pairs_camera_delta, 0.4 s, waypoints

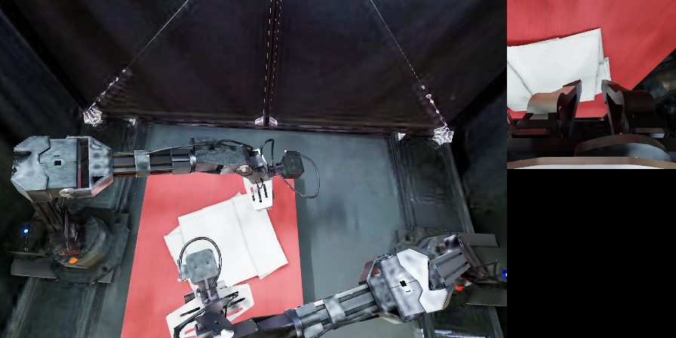R -104 251 615, -31 0 95, -92 24 -30, 22. L 31 61 797, 28 38 88, -18 -88 43, 25. Camera 848, 1 -45 -89

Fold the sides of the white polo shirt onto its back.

R: position x=+56 y=-30 z=+7 rotation rx=-6.5 ry=+12.2 rz=+13.5 grip=-1 | L: position x=-11 y=-30 z=-27 rotation rx=+0.2 ry=+1.0 rz=-0.7 grip=+1
